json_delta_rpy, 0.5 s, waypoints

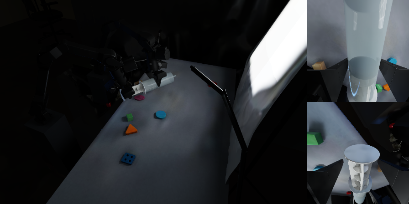R 344 35 81, 9 27 -96, -78 62 10, 86. L 455 180 80, 21 -9 -97, 77 -61 22, 63. Camera 778 -620 698, -29 69 -67, 92 39 0

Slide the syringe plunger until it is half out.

{"right": {"position": {"x": -4.4, "y": -10.2, "z": 31.1}, "rotation": {"roll": 1.0, "pitch": -1.1, "yaw": 0.0}}, "left": {"grip": 0.26}}
